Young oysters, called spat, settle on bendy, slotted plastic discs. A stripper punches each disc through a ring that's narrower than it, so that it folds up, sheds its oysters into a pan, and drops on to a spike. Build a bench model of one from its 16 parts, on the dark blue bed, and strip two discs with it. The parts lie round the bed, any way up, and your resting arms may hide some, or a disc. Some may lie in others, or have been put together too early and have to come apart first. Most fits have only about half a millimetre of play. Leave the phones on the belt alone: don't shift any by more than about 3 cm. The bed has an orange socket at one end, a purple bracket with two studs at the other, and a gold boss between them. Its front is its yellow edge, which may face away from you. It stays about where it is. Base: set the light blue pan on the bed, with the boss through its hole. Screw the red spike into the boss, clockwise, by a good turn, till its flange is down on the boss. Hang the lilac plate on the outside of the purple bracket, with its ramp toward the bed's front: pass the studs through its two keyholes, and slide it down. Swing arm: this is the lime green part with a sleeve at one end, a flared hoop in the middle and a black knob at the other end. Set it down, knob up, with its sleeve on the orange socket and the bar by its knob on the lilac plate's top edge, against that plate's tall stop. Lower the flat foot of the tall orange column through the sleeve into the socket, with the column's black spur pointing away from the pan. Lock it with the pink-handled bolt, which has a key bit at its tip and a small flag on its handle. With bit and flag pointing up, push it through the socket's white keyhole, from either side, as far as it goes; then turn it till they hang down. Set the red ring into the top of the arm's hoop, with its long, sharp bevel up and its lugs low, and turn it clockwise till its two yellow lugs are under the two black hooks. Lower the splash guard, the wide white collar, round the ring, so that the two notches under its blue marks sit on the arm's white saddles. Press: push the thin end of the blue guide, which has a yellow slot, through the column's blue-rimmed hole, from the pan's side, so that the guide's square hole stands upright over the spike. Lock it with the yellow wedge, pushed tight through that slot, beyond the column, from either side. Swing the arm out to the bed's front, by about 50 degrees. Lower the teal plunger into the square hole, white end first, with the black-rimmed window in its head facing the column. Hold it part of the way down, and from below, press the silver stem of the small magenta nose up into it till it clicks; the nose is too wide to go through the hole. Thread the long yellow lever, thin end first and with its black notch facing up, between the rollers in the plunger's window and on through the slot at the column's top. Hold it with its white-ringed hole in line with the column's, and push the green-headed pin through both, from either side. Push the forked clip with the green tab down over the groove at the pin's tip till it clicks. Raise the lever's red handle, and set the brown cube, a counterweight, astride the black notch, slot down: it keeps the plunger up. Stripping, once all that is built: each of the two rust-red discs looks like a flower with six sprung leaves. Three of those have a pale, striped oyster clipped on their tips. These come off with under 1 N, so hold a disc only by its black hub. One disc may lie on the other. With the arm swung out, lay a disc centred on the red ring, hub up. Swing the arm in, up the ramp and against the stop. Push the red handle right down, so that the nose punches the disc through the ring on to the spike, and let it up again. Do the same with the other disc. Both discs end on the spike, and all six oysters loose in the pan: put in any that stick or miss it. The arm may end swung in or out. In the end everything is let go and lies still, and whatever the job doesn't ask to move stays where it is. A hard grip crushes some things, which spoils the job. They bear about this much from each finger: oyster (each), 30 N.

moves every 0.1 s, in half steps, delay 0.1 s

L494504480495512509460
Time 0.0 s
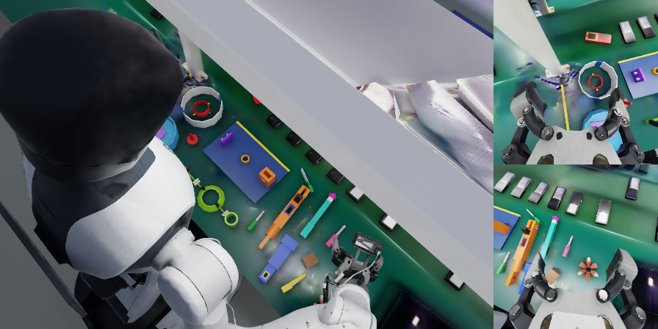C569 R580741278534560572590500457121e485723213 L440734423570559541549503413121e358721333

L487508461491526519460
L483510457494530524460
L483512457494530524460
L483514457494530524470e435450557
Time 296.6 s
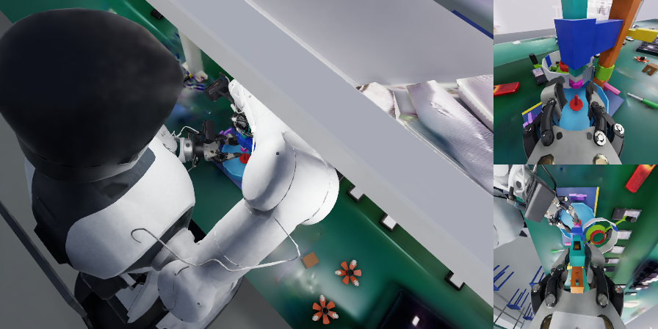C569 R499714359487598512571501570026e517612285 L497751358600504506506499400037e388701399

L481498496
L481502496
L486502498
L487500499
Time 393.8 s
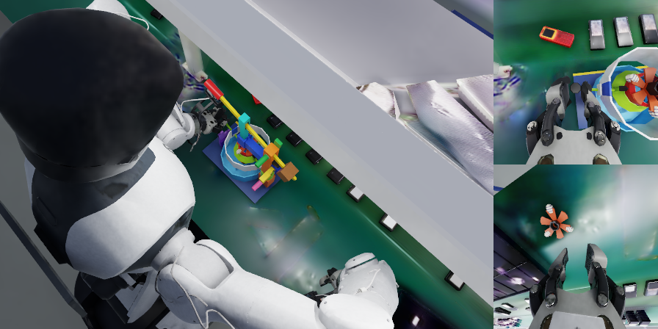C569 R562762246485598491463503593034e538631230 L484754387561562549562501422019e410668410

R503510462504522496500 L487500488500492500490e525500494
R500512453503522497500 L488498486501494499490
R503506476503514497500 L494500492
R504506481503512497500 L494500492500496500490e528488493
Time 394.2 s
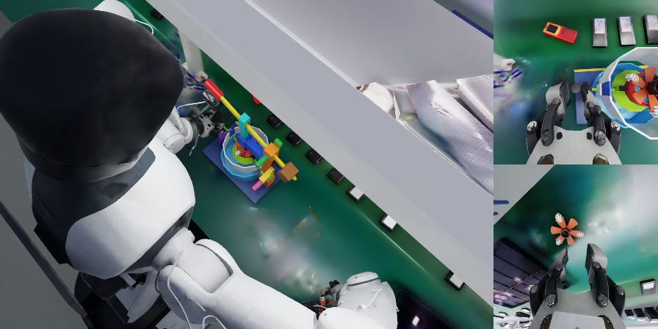C569 R562764239486599495476502597034e537632225 L481753385559561553566501425019e414669409

R501506482503512497500 L493500493e538480492
R499508477501510499500 L496498493500498500490
R501506484501508499500 L494498495
R502504489501508499500 L496500493500498500490e532482489
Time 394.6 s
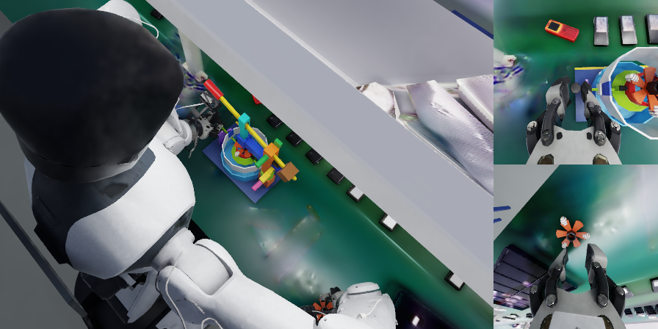C569 R562766236487599497484501599034e536632223 L480753384558561554568501427019e418667408

R501504490501506499500 L497500494e543474486
R501504490501506499500 L500496497503500500490
R501504490501506499500 L497498497
R503504491501506499500 L497500497500498500490e532480486
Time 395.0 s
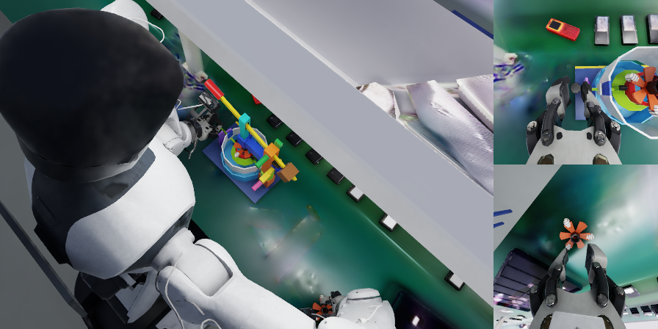C569 R562767234488599498488500599034e536633222 L479753383557561555569501428019e423664406

R503502494 L497502497e542470482
hold
hold
hold
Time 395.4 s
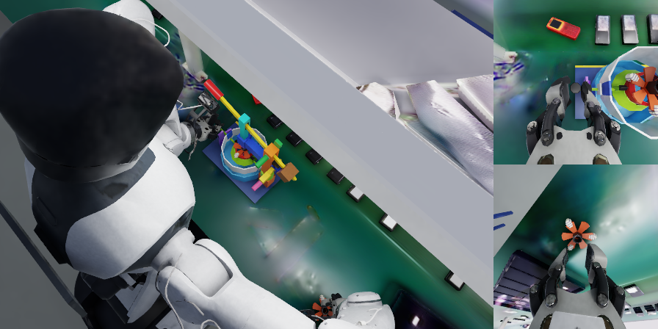C569 R562767233488599498490500599034e535633222 L479753383556561555570501428019e427661404

hold
L500500500500500500516
L500500500500500500516
L500500500500500500513
hold
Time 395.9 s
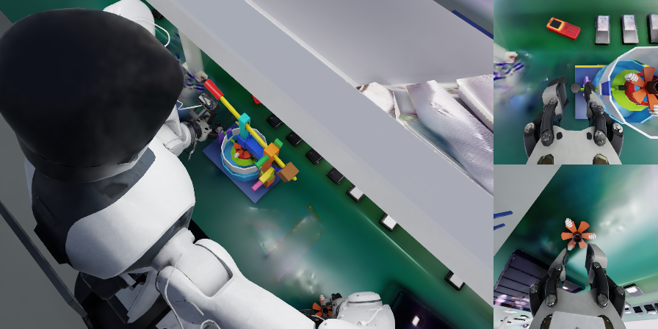C569 R562767233488599499490500599034e535633222 L479754383556561555570501428034e428661404

hold
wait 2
L482480481
L465460464
L475464477500518497512e587388428
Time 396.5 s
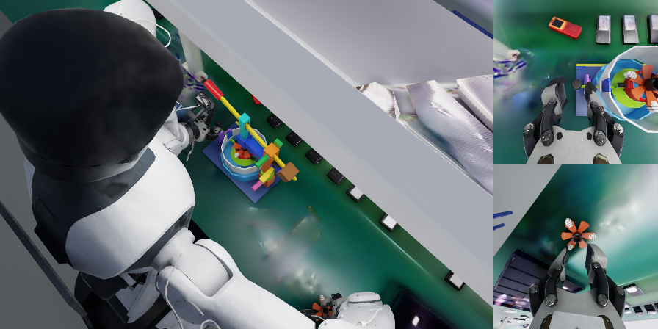C569 R562767233488599499490500599034e535633222 L474751379554563555572499430034e431655401

L496470510506540497512e523410467
L488482527503538500508
L485484527503536497500
L487484526503536497500
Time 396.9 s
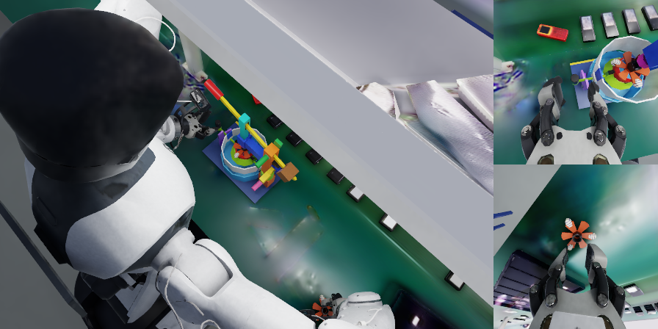C569 R562767233488599499490500599034e535633222 L474746380571560537548498412046e437639394

L484486526503536500500
L485484527503536500500
L485486527504536498500e480464495
L490482529504536498500e479468499
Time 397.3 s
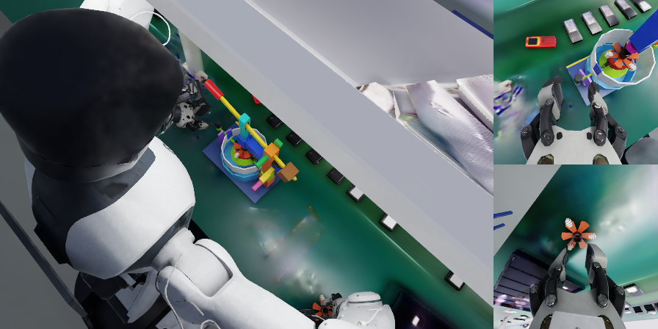C569 R562767233488599499490500599034e535633222 L472743382580559515520497402046e435630392

L487480529503536497500
L488462530503536497500
L485450530503536497500
L488424533504536496500
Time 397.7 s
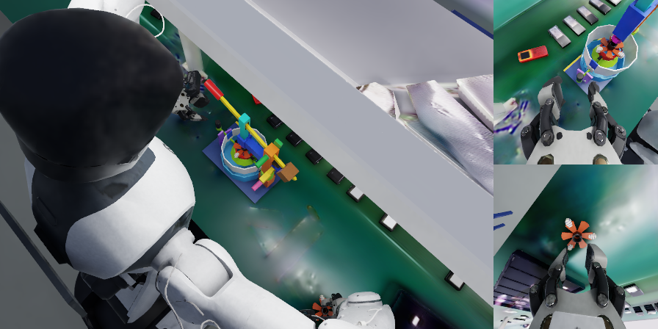C569 R562767233488599499490500599034e535633222 L469736386582557492492496400046e431621388

L487408534503534497500e458424463
L488392536506536497500e442418459
L487382537505534494500
L490382534504534493500
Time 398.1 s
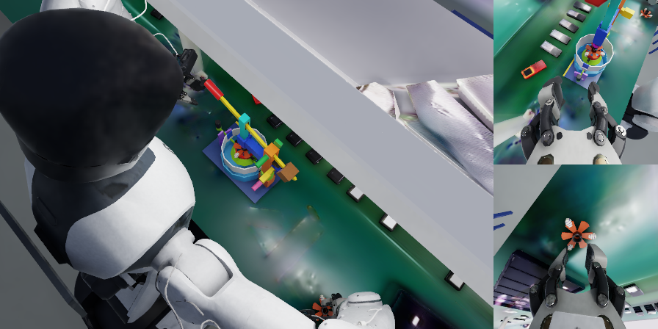C569 R562767233488599499490500599034e535633222 L465716390577556469465496406046e423608381

L492388529504536496500
L513408507504536496500e430462484
L533426485503536494500e431472495
L540448472500528492500
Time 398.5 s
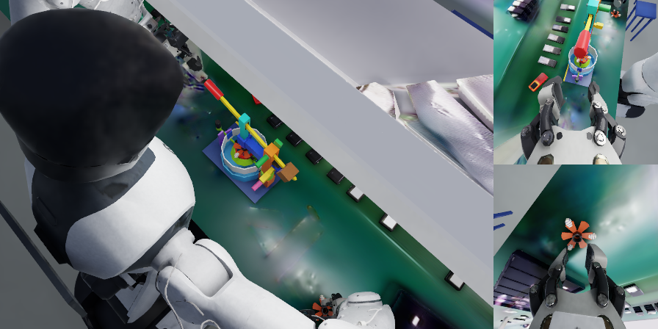C569 R562767233488599499490500599034e535633222 L466698390567555450442497419046e415600376

L535476475503518494500
L523492475501514499500
L518494481500512500500e476500511
L514494485499508499500e471502517
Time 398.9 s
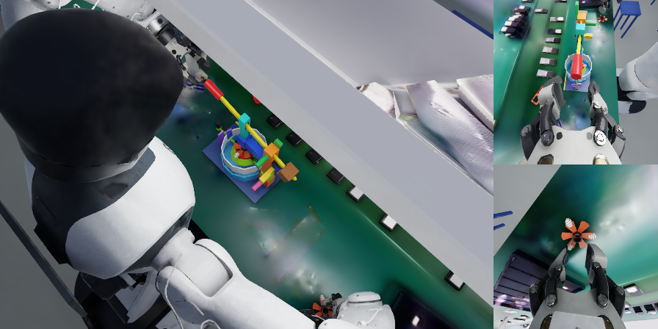C569 R562767233488599499490500599034e535633222 L471695386562555444433499426046e412599376

L515488487498506496500
L511494488
L508498491501506499500
L508498491e490502507
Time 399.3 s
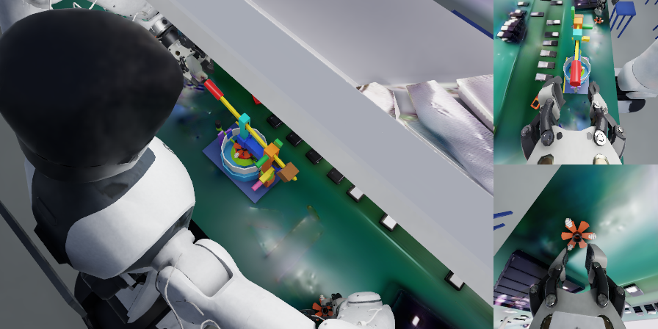C569 R562767233488599499490500599034e535633222 L474693384561553441431500428046e409599377

L510496493500504500500e489502509
L510494493499504499500
L507496496
hold
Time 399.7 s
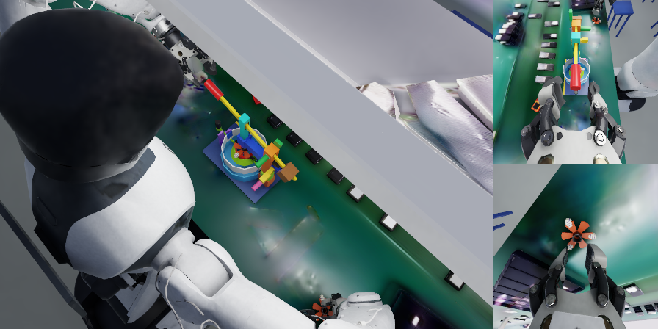C569 R562767233488599499490500599034e535633222 L475693383560553440429500430046e408599378

hold
hold
L515516484
L529534472497502500500
L527534468
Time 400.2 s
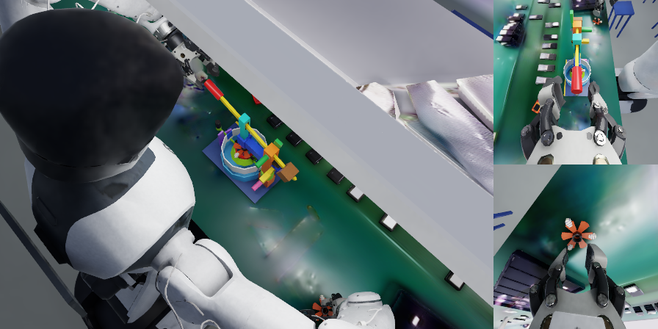C569 R562767233488599499490500599034e535633222 L478695380560552439429500430046e410600378

L523526472
L512514484500500500460
L501506493500500500460
L499502499500500500468
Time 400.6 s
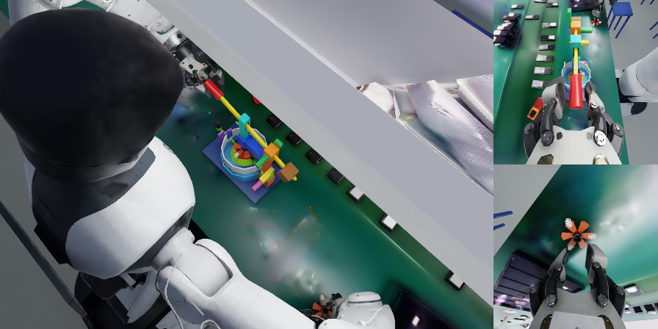C569 R562767233488599499490500599034e535633222 L481699377559552439429499430024e414602379

L500502500500500500478
L500502500500500500478
L500502500500500500478
L496528504490500490490
L492556509478500479490
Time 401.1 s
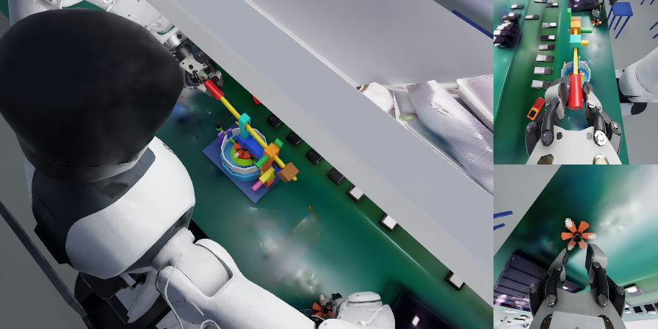C569 R562767233488599499490500599034e535633222 L481700377561549438428501431023e414605383

L492564506475500480490
L494558503478500482490
L497554500480500484490e477588572
L497556500481498485490e470594568
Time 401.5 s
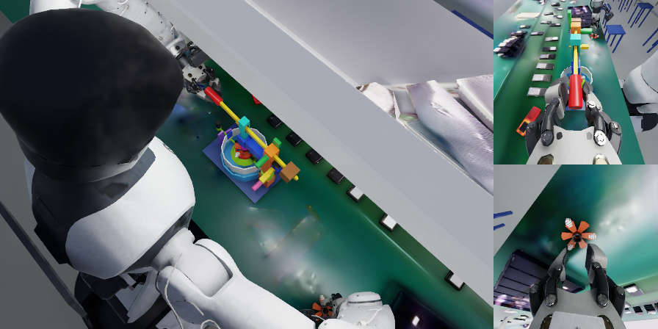C569 R562767233488599499490500599034e535633222 L480711378566529431428500431023e414621398

L501554499482498484490
L503554497482500484490
L500534497488500492490
L501530496490500493490e472562524
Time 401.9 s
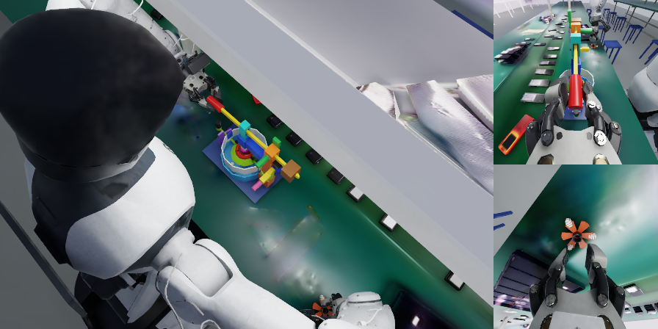C569 R562767233488599499490500599034e535633222 L480721378569515429428499430023e411638407

L504530496488500489490e467572527
L504532496488498489490
L503518497493500493490
L503514497494500495490e482538508
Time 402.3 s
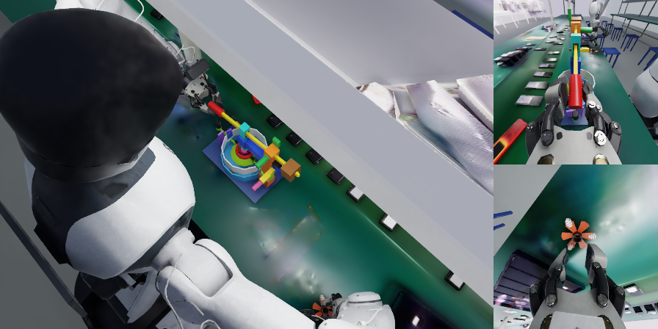C569 R562767233488599499490500599034e535633222 L481726377570506429428500430023e408649410

L503514497494500495490e476542508
L503514497493500496490
L504512498496500496490
L503512497496500496490e486532503
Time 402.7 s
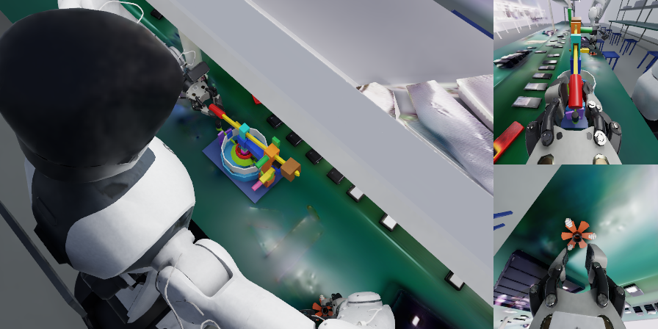C569 R562767233488599499490500599034e535633222 L481728377570501428428499430023e405656411

L503512497496500496490e479534505
L503510497496500496490
L504508498
L501506499
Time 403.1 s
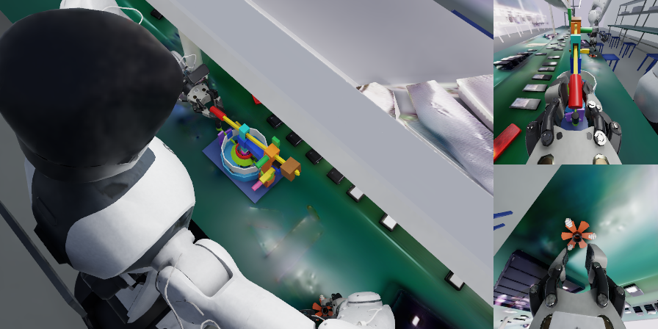C569 R562767233488599499490500599034e535633222 L482730376570497428428500430023e403661412

Le489512500
Le487510502
hold
hold
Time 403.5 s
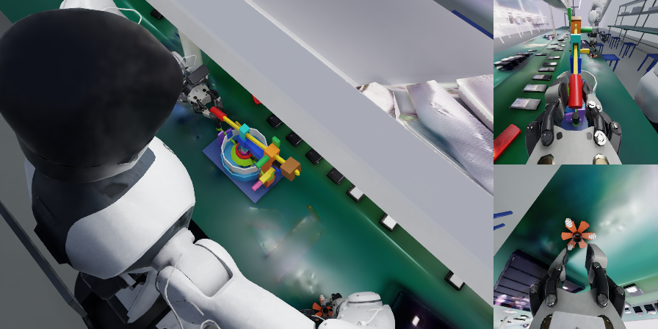C569 R562767233488599499490500599034e535633222 L482731376570497428428500430023e402661412

hold
hold
L496468504509500511490
L490438510521500522490
L493412513528500523490
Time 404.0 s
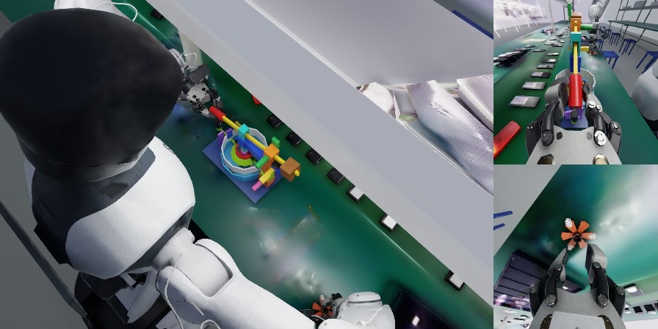C569 R562767233488599499490500599034e535633222 L480726377569509428428498430023e398653411

L495408509529500522490
L500406503529500522490
L504406498528500523490
L508408494528502523490
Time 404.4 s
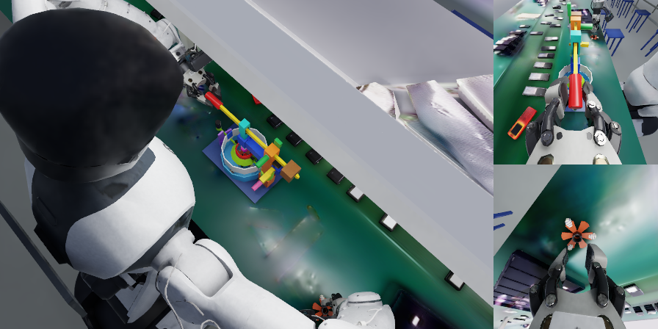C569 R562767233488599499490500599034e535633222 L480711378565537433429497430023e387630405

L511410491529502522490
L507444493517502511516
L503476497507502501516
L499498499500500500513
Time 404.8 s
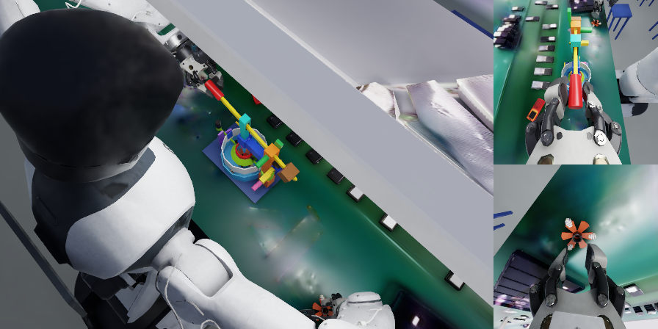C569 R562767233488599499490500599034e535633222 L481700377559551438428499430035e385616398

hold
hold
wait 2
L481482520
L463466539
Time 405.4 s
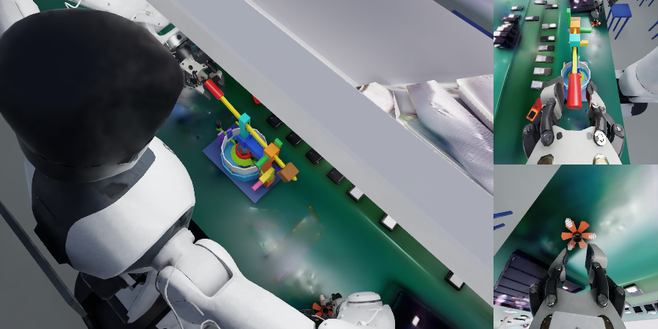C569 R562767233488599499490500599034e535633222 L479698377559551437428499431038e383616397

L459480558501488499506
L461504562501480501506
L458516559500480503500
L474508536500488500500
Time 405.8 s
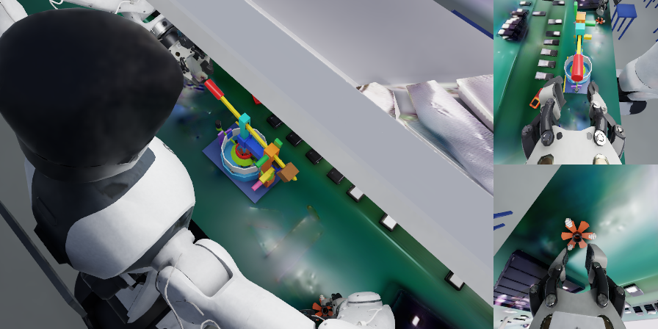C569 R562767233488599499490500599034e535633222 L471697389565552444435499424043e375617395

L484526523501480501500e497488489
L485548522502468504500e501484487
L485568510499462507500
L492572500499462504500
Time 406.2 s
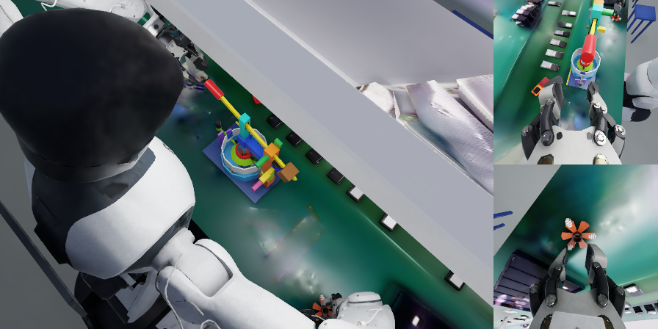C569 R562767233488599499490500599034e535633222 L469706394574553459452499412044e372617394

L493574493499462504500
L493576493497462506500
L493576490497462506500
L494576492497462506500
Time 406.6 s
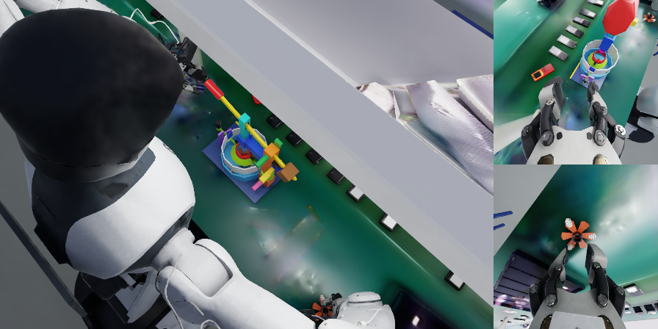C569 R562767233488599499490500599034e535633222 L468721395582555483480499402044e371621397

L497572483497462506500
L499568480497462506500
L505564469496464504500
L509562462496462504500
